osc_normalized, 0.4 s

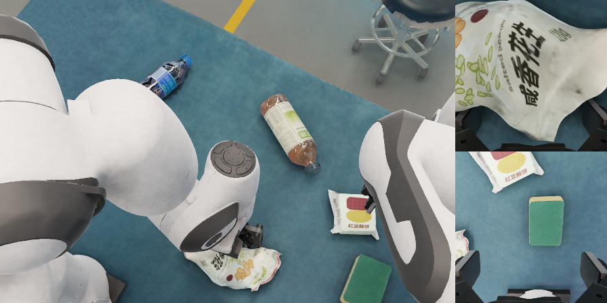R 343 -226 229, -24 -1 -97, 1 -100 0, 85. L 231 33 10, -14 -2 -99, -14 99 -1, 85. Camera 30 -77 1008, 35 18 -92, 46 -89 0

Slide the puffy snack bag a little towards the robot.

[0.000, 0.000, 0.000, 0.000, 0.000, 0.000, -0.99, -0.016, -0.033, 0.034, 0.000, -0.025, -0.092, -1.00]
